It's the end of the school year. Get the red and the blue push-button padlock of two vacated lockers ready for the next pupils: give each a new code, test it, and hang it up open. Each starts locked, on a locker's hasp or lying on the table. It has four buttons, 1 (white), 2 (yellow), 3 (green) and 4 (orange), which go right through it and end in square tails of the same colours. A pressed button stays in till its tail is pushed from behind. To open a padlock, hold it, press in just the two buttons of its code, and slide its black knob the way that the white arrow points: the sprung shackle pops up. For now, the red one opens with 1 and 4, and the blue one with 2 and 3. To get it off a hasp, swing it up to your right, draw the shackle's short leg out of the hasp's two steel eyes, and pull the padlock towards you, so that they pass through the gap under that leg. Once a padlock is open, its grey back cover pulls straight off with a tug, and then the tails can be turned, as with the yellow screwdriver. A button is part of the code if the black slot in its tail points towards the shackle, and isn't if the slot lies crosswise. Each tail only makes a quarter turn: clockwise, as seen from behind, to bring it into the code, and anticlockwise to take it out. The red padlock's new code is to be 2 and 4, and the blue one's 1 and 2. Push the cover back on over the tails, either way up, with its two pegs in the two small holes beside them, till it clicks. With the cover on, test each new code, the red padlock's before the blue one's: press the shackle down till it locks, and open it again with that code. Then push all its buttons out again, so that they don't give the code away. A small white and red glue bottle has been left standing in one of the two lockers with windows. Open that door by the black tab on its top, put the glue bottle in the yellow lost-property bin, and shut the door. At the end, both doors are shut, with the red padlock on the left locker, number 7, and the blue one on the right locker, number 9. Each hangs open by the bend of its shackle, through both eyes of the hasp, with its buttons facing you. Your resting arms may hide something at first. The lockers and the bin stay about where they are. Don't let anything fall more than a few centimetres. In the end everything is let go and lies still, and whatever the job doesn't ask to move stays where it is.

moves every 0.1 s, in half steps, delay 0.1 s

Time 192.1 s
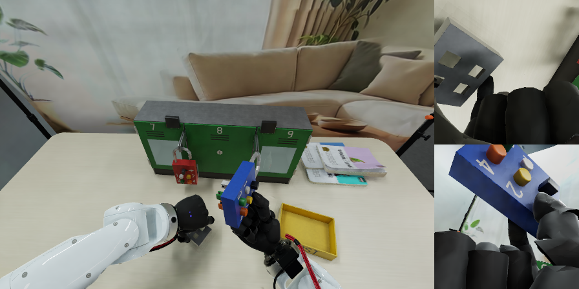C544 R512581298497409541589479460021e592584207 L480637306500600498559501581054e398578228

hold
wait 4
L503486497492498488490
L509472492482496475490
L508466494480494471490
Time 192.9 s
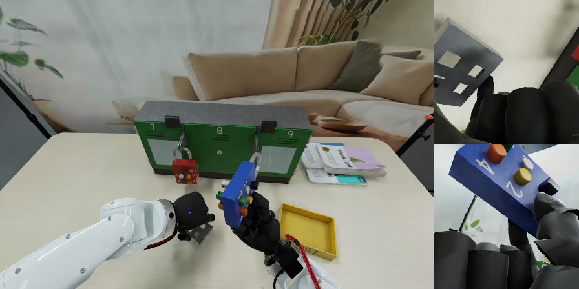C544 R512581298497409541589479460021e592584207 L481634305507600494559501581054e397577228

L508466494480494471490
L508468494479494469490
L508466494479494469490
L506466492479494472490
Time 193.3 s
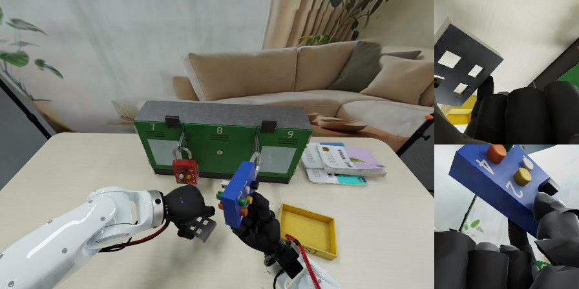C544 R512581298497409541589479460021e592584207 L483626303530593479556501583054e396577227

L508466494479494472490
L508466494479494469490
L507464495479494469490
L505464494479494472490
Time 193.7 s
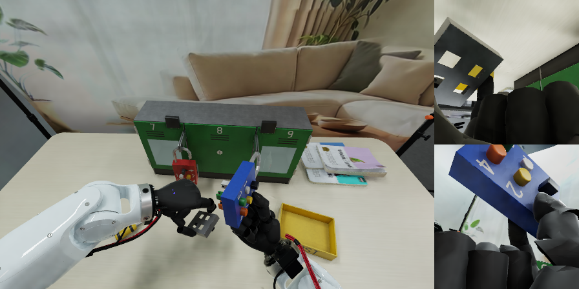C544 R512581298497409541589479460021e592584207 L486618301550579466553503585054e395577226

L507464495479494472490
L505464494477494471490
L507464495477494471490
L507464495479494472490
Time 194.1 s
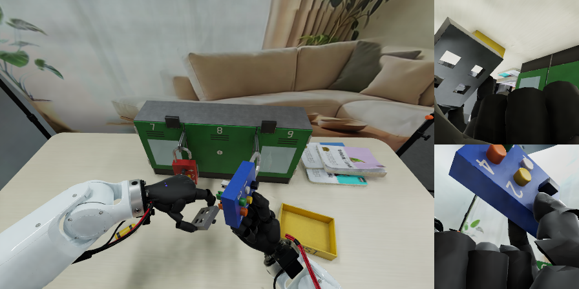C544 R512581298497409541589479460021e592584207 L487610300567560457550505586054e395577225

L507462495479494469490
L507462495479494469490
L505462497477494471490
L505460497477496471490
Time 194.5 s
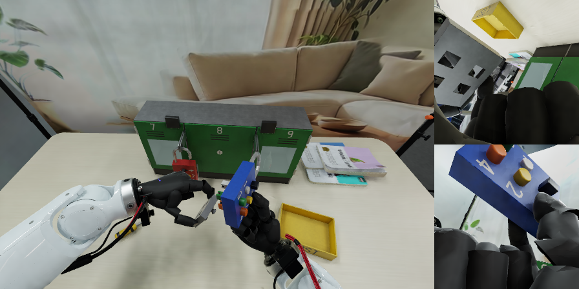C544 R512581298497409541589479460021e592584207 L489601299580536452548508587054e395578223

L505462497477496471490
L505462497477494471490
L503462497477494471490
L503460497479494469490
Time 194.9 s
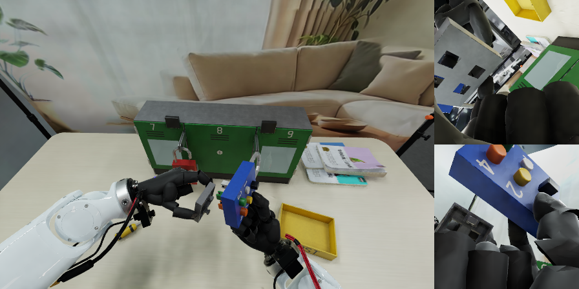C544 R512581298497409541589479460021e592584207 L489592299587509452547512587054e396579221

L504458498480496471490
L509462495480496473490
L514464493482496478490
L518478491489498485490
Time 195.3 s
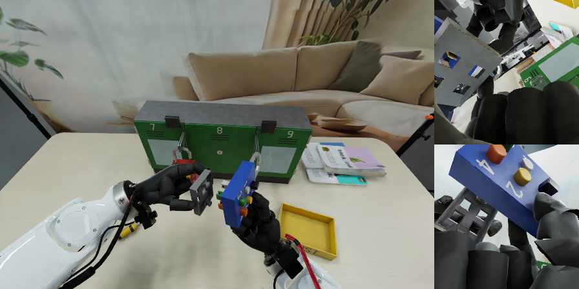C544 R512581298497409541589479460021e592584207 L490583298588484455547516587054e397580219

L518488491495498493490
L515492491
L515494491
L515494491498500496490
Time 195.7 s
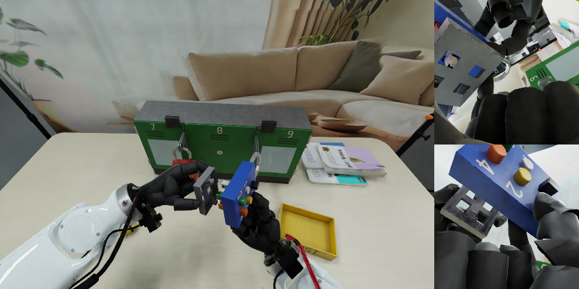C544 R512581298497409541589479460021e592584207 L493581297588478457547517587054e398582218

L515494491
L512498492
L507498495
L504500498
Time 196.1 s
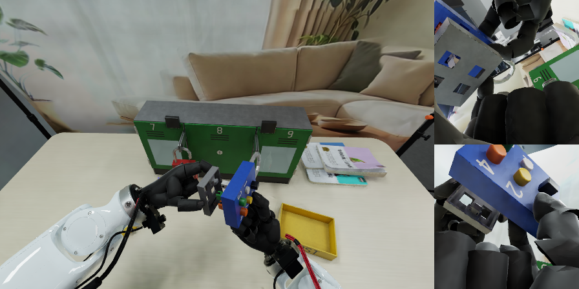C544 R512581298497409541589479460021e592584207 L495579296587477457547516587054e399582217

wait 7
L508500496
L516498493
L520494488
L517494488
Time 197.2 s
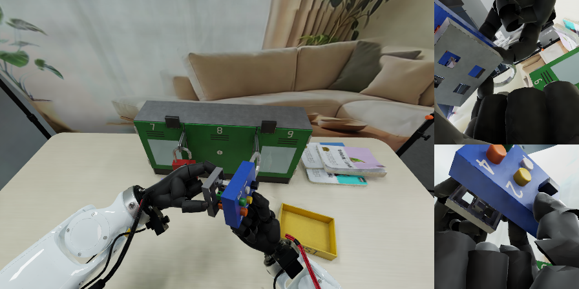C544 R512581298497409541589479460021e592584207 L497579295587477457547517587054e400583217

L511496493
L509498495
L511498493
L512496492
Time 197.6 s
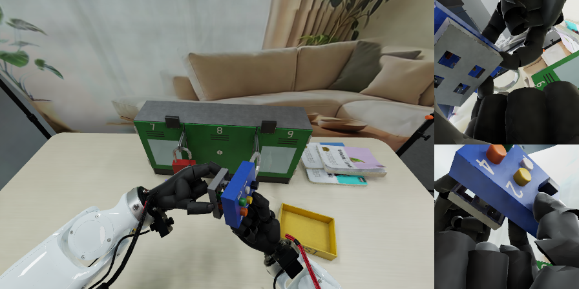C544 R512581298497409541589479460021e592584207 L500578294587477457547517587054e401584217

L512498492
L512496492
L513496490
R496502499 L512498492
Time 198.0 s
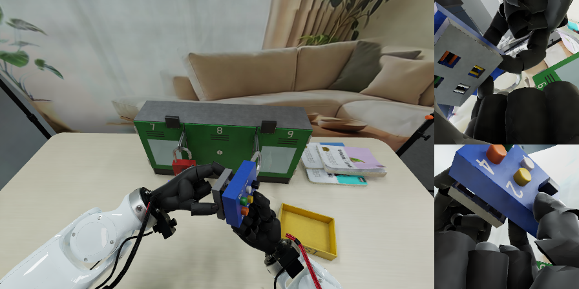C544 R513580298497409541589479459021e593584207 L502578293588477458546517587054e401584216

L505500494
hold
hold
hold
L505500497501500498514
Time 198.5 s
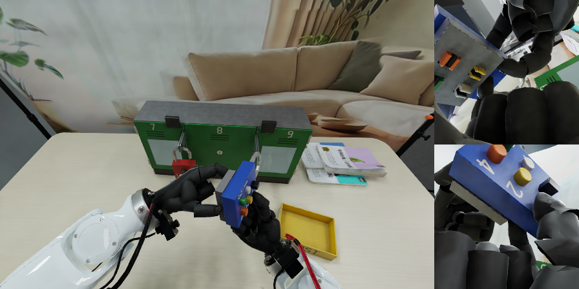C544 R512581298497409541589479459021e592584207 L503577292587476458547516587054e402584216

L507498495
L507498495500500500522
L505498497500502500515
R497502497 L503496497501502498508
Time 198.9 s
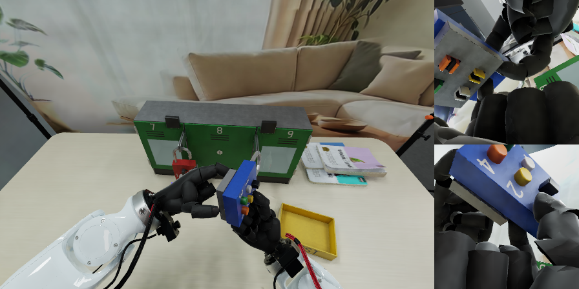C544 R513580298497409541589479459021e592584207 L503578292588476458546516587068e402585216

R497502497 L503496497
R497502497 L503496497
R498502496 L504496498
R497502495 L504496498
R495502496 L492498504
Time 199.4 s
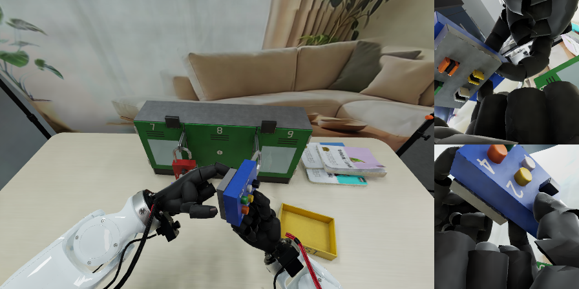C544 R513580298498409540589479459021e592584207 L503578292588476458546516587072e402584216

R495504496 L480500509
R497504497 L472504508500500497500
L470508509497500495500
R504500501 L473512496491500485507
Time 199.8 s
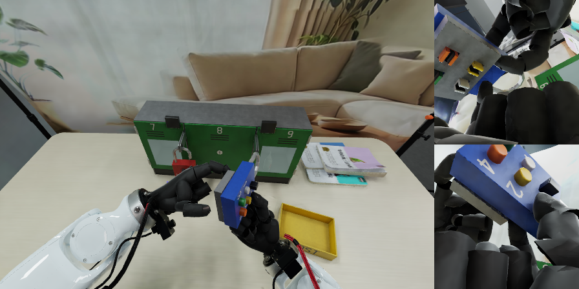C544 R512581297497409541589479460021e592584207 L500578293586474457548515586074e401584216

R504500501 L475512487489500478507
R504500501 L479516475486502473510
R504498501 L480516471484502469508
R504498501 L486514473484502472511
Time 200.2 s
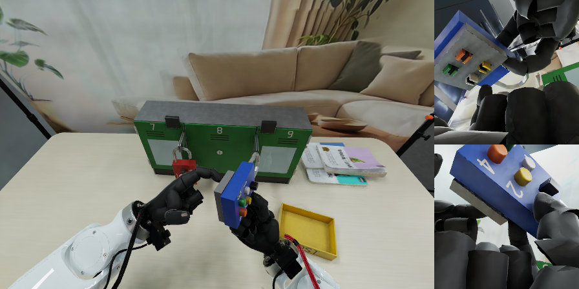C544 R512581297497409541589479460021e592584207 L495579289580456458552513585084e402585212

L491510477486502476508
L497496487491500482500
L504490498493500489500
L508488499497500495500
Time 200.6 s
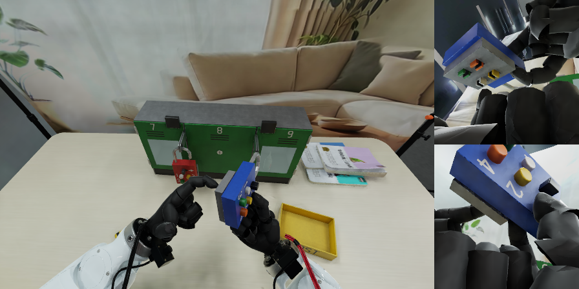C544 R512581297497409541589479460021e592584207 L493580285571441462554512583093e404587208

L512494495
L515494491
L516496493
L496500502
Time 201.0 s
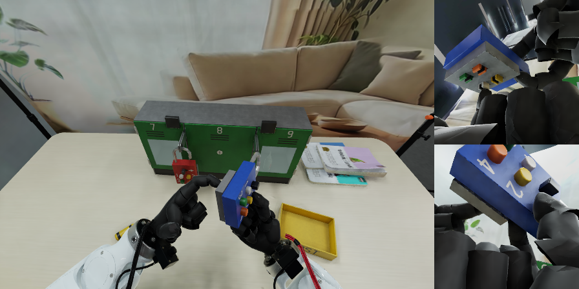C544 R512581297497409541589479460021e592584207 L496578284570440463554512583093e405587208

L478506511
L481514492e500500487
L492518472e504502470
L503512474
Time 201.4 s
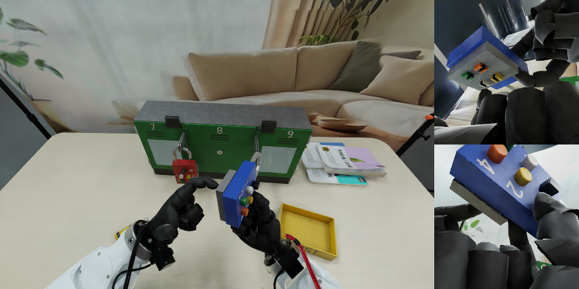C544 R513580298497409541589479459021e592584207 L494580283570440462555512583093e405587206

L509500489
L512492495
L515494494
L499498502
